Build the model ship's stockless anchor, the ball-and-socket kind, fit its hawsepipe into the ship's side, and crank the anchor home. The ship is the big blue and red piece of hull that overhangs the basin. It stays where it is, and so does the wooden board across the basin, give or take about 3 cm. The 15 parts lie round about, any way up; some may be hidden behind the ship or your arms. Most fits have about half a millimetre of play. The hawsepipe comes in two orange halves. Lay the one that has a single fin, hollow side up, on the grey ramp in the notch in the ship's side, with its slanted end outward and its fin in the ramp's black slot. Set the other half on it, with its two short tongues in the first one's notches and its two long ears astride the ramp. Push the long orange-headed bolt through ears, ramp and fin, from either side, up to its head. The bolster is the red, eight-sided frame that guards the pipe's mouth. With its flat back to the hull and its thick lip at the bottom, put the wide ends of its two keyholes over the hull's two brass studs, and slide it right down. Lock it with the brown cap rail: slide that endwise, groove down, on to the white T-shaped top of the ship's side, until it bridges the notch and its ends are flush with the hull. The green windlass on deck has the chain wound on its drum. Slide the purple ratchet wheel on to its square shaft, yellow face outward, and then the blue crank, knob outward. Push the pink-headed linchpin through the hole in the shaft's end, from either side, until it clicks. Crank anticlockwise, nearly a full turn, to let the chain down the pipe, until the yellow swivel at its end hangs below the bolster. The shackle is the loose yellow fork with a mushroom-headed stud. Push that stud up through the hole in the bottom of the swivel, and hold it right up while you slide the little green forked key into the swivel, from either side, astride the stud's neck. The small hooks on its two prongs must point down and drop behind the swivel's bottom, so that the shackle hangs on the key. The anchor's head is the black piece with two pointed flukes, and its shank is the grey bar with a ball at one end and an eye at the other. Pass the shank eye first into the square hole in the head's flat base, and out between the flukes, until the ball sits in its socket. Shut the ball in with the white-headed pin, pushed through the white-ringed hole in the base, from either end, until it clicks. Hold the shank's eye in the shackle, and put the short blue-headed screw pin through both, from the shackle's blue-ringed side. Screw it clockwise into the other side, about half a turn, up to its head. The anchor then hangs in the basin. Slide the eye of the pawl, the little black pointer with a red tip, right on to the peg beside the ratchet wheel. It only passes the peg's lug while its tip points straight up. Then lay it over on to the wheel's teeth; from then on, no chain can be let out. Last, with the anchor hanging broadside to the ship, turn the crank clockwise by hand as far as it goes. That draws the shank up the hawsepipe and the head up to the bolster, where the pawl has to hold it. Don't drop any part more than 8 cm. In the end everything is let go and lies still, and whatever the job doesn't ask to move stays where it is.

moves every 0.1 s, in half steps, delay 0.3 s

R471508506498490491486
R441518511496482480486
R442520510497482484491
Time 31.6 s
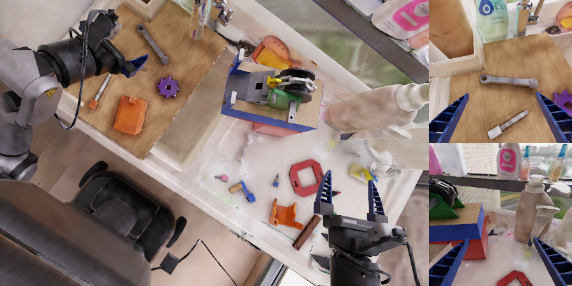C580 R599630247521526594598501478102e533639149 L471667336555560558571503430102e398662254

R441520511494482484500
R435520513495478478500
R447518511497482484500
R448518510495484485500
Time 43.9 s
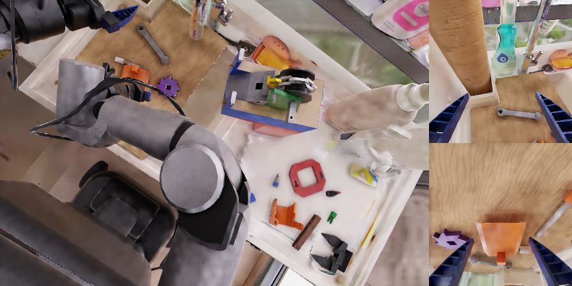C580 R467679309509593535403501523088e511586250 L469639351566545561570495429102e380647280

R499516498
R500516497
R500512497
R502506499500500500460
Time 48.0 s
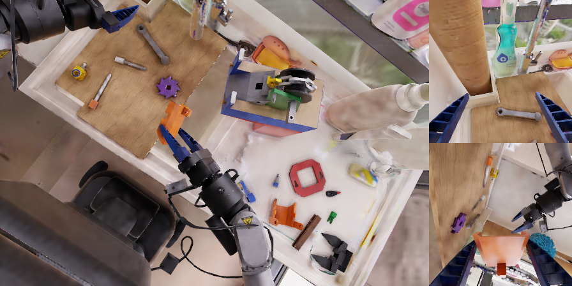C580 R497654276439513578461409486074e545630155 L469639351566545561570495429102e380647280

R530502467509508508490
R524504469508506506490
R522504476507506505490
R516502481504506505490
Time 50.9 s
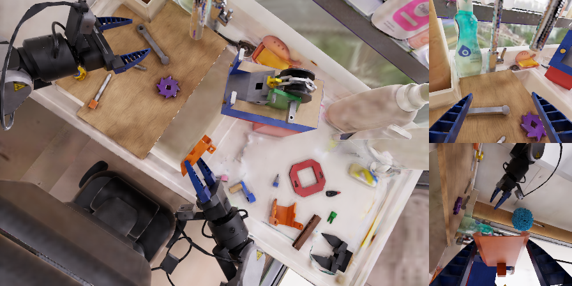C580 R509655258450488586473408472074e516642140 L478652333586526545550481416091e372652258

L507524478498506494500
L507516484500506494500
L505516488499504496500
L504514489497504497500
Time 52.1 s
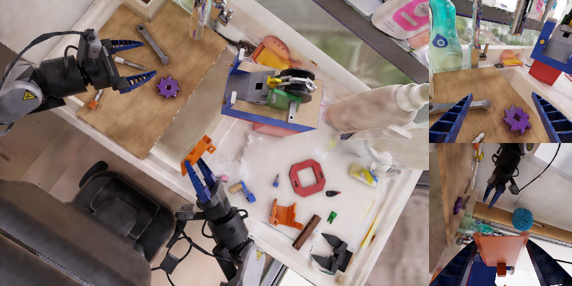C580 R509655258450488586473408472074e516642140 L482661322592516535538474411091e365648257

hold
Le502502499
L502496499502500499500e502502499
L505492496502500496500e503502497
L506488495500500494500e502502496
L508488491499502493500e503504495
L508482491501502492500e503504495
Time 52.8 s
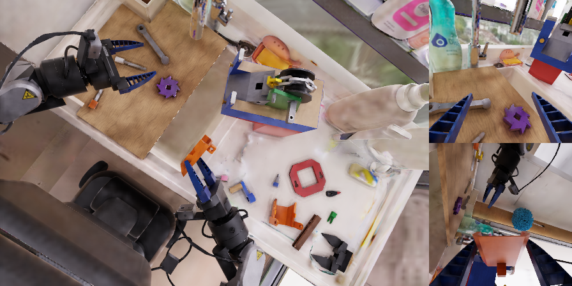C580 R509655258450488586473408472074e516642140 L482661322592516535538475411091e365648258

L508480491502500490500e503504492
L507478489501500489500e503504492
L507476489500500487500e505506490
L506474492502500487500e505506490
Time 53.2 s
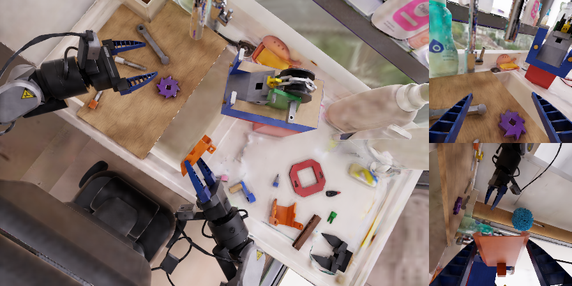C580 R509655258450488586473408472074e516642140 L484657321593510534536474410091e365648257

L506472492501498486500e505506490
L505472496501496486500e507506489
L503474497501496486500e505506488
L500474500500494487500e507506486
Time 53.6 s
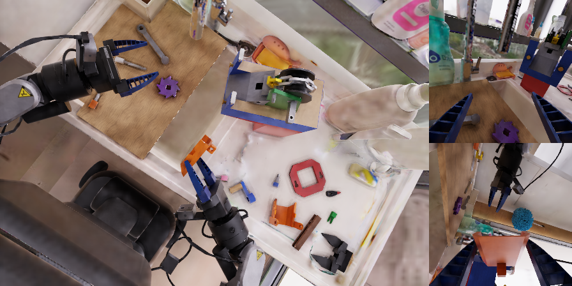C580 R509655258450488586473408472074e516642140 L485652319594501534533473410091e366649256

L497476503497492487500e507506486
L497476505500492487500e507506486
L497482508498490488500e507508486
L495488510497490490500e508508485
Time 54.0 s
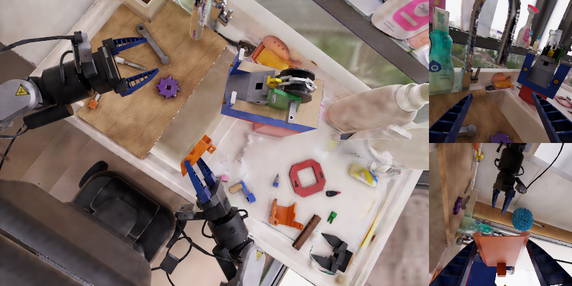C580 R509655258450488586473408472074e516642140 L486647319593493537534471410091e367650254

L494492508495490491500e508506485
L492496512494488492500e508506485
L493502511492488494500e508506485
L495508510492490497500e507506486
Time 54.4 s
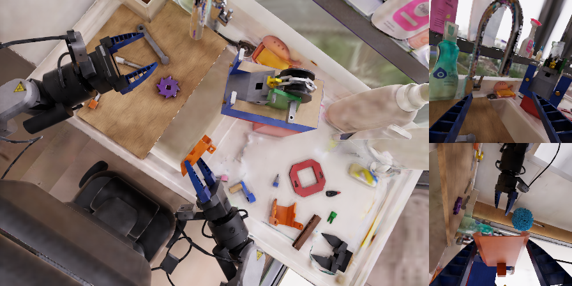C580 R509655258450488586473408472074e516642140 L485643321589485544538468413091e369652251

L498512507489490499500e507504486
L498516504490490501500e507504486
L502520499491494502500e510506484
L503526497490494503500e510506484
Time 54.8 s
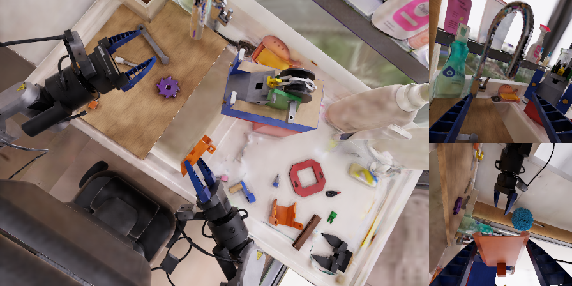C580 R509655258450488586473408472074e516642140 L484643323584485552543462418091e371653248

L508528494487496503500e511506482
L510528487485500505500e513506481
L511528482488502505500e511506482
L515528477487504503500e513506481
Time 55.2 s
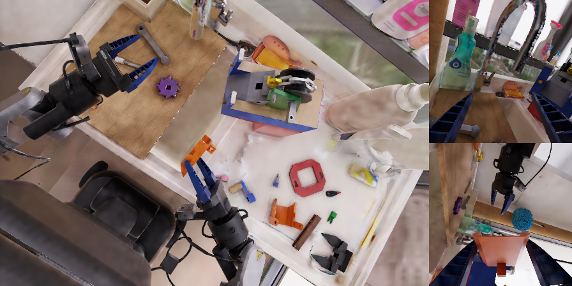C580 R509655258450488586473408472074e516642140 L484648323582491557548458423091e372654246

L519528473487506503500e511506482
L521522469488508505500e510504484
L521518466490510503500e508504485
L521514463491510502500e508504485
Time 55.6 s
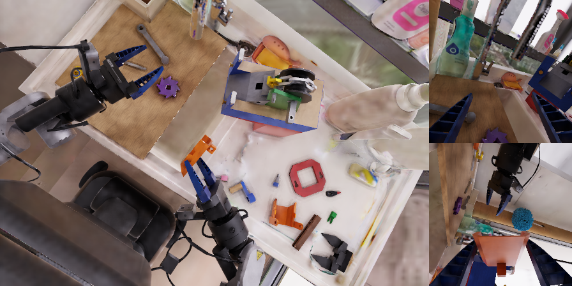C580 R509655258450488586473408472074e516642140 L487654319583499555549454426091e374655243

L522514461493510501500e508502485
L523508456494512500500e507502486
L522504458494514500500e508502488
L522498461496514498500e508502488
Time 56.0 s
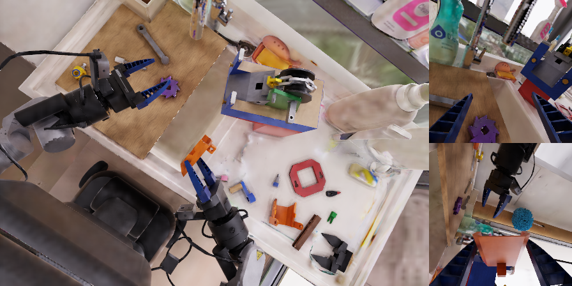C580 R509655258450488586473408472074e516642140 L491657313587504550545451425091e376656240

L520494462496512495500e508502488
L519494463496510495500e507502489
L517492464497510497500e507502489
L514490467499510496500e506502492
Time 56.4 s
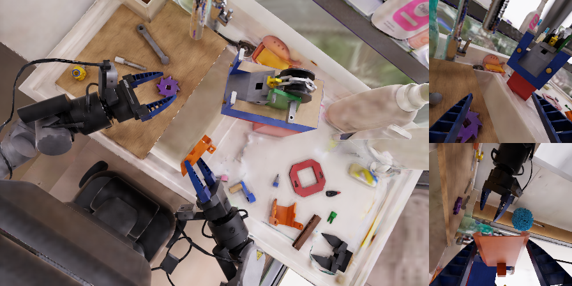C580 R509655258450488586473408472074e516642140 L496658303592505540537449422091e377656238

L512488471499510496500e505502493
L510490475499508496500e505502493
L510488481499506496500e505502493
L507492484499504496500e503500495
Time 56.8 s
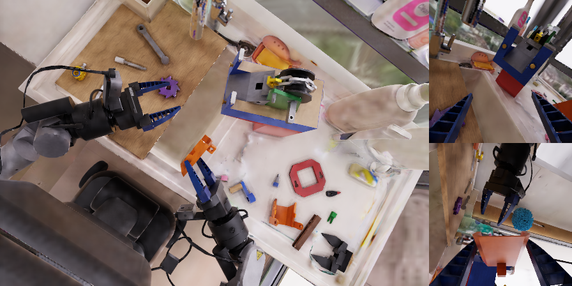C580 R509655258450488586473408472074e516642140 L499656297594503534530448420091e378657236

L504492489e502500496
L502496496499502498500e502500496
Le503500497
hold
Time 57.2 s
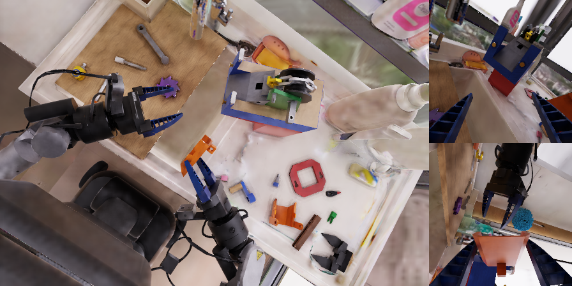C580 R509655258450488586473408472074e516642140 L501654292596501528524447419091e379657235

hold
hold
hold
L505506488491510508500
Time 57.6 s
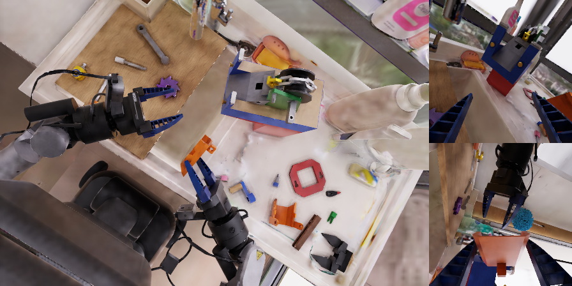C580 R509655258450488586473408472074e516642140 L501654292596500528523446419091e380657235

L510510475480520517500
L510502478479524518500
L509498479480524517500e498504575
L507498481482526516500e490498596
L506496476482530513500
L507494484481530508500
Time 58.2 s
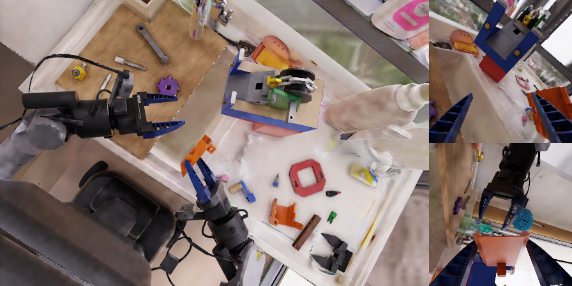C580 R509655258450488586473408472074e516642140 L503656287598514512519436425091e383658239

L508494488481530506500
L511496491479530503500
L513496494477530498500
L515496495477530498500
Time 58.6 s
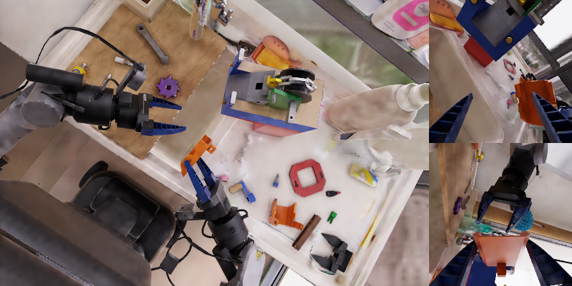C580 R509655258450488586473408472074e516642140 L505656282597522488508426433091e383658257

L515496495477530498500
L515494493479532500500
L513492491480534498500
L510486487483536499500
